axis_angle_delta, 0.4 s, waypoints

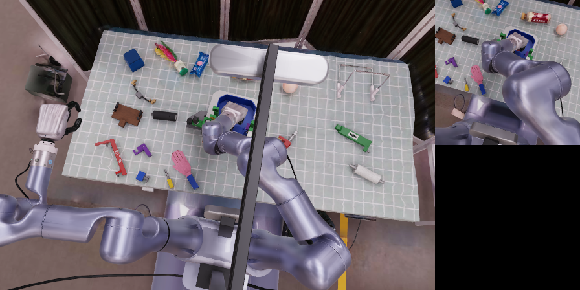R 418 49 115, -13 55 -82, 92 -25 -31, 4, tips -24 96 102, -45 103 130, -41 79 80, -55 82 68, -71 77 58. L 320 500 281, 50 -42 -76, 85 6 52, 20, tips 8 102 118, 30 116 147, 33 77 94, 46 80 80, 63 78 73. Camera 20 15 1177, 28 4 -96, 14 -99 0

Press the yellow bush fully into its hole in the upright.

right position: 0.1 0.4 0.0; rotation: 0.87 -0.37 0.34 0.2; gripper: 0.4; middle: 0.0 0.0 0.0
left position: 0.0 0.0 0.0; gripper: 2.5; thumb: 0.0 0.0 0.0; index: 0.0 -0.1 0.0; little: 0.0 0.0 0.0
